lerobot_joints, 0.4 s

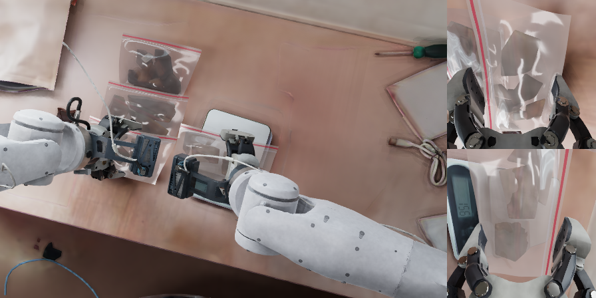R joints -33 -68 -5 -96 -66 -4 57, 427 65 54, 50 36 -78, 84 1 54, 93. L joints 24 -28 20 -100 68 -15 -13, 405 255 30, 37 -35 -86, -92 0 -39, 92. Camera 131 0 1043, 30 8 -95, 25 -97 0
{"right_j1.pos": -32.8, "right_j2.pos": -67.7, "right_j3.pos": -4.7, "right_j4.pos": -96.2, "right_j5.pos": -65.9, "right_j6.pos": -4.1, "right_j7.pos": 56.5, "right_grip.pos": 74, "left_j1.pos": 23.9, "left_j2.pos": -28.0, "left_j3.pos": 20.4, "left_j4.pos": -99.5, "left_j5.pos": 68.2, "left_j6.pos": -15.3, "left_j7.pos": -13.1, "left_grip.pos": 73}

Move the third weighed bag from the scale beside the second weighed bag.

{"right_j1.pos": -32.7, "right_j2.pos": -67.6, "right_j3.pos": -4.6, "right_j4.pos": -96.6, "right_j5.pos": -65.9, "right_j6.pos": -4.0, "right_j7.pos": 56.8, "right_grip.pos": 100, "left_j1.pos": 23.9, "left_j2.pos": -27.9, "left_j3.pos": 20.2, "left_j4.pos": -99.6, "left_j5.pos": 68.2, "left_j6.pos": -15.3, "left_j7.pos": -13.1, "left_grip.pos": 93}
